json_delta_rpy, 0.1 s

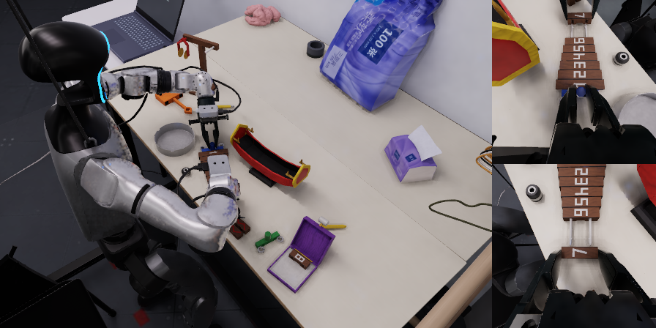R 242 -73 19, 16 55 -82, 96 -30 -1, 53. L 296 89 32, -22 -65 -73, -95 31 0, 14. Camera -8 -657 851, 32 58 -75, 88 -48 0

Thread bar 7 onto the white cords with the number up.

{"right": {"position": {"x": 0.4, "y": 2.2, "z": -0.8}, "grip": 0.51}, "left": {"grip": 0.00}}
